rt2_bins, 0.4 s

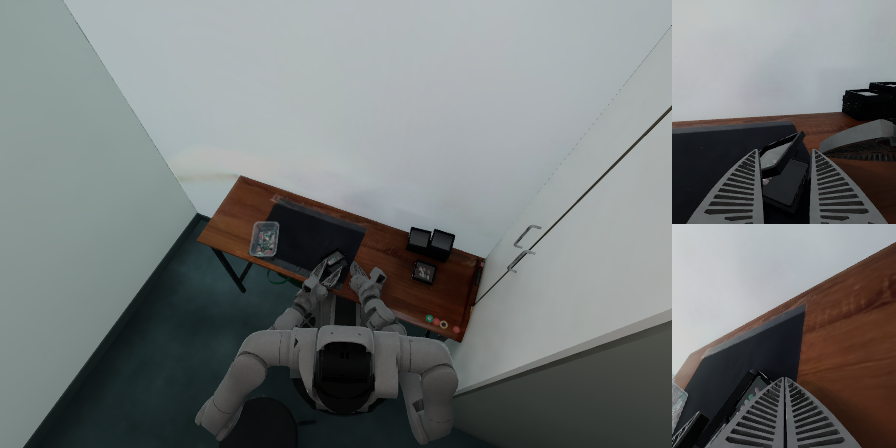R 445 -27 38, 83 28 -49, -10 -78 -61, 0. L 422 62 64, 85 -46 -24, -48 -88 0, 58. Camera -182 3 1397, 52 4 -85, 5 -100 -1

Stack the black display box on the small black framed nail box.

0 128 128 128 128 128 128 255 133 135 120 134 120 125 36
